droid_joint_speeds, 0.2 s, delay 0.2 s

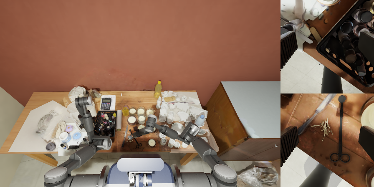R joints -40 94 33 -102 37 103 44, 387 50 147, 27 33 -91, 53 -83 -14, 73. L joints -130 -106 88 -103 23 146 -31, 450 410 172, -7 0 -100, 65 -76 -5, 74. Camera -68 1 1277, 62 -1 -79, -2 -100 0

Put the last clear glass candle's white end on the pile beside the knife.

[-0.01, 0.00, 0.00, -0.01, 0.00, 0.00, 0.01, 0.00, 0.00, 0.00, 0.00, 0.00, 0.00, 0.00, 0.00, 0.02]
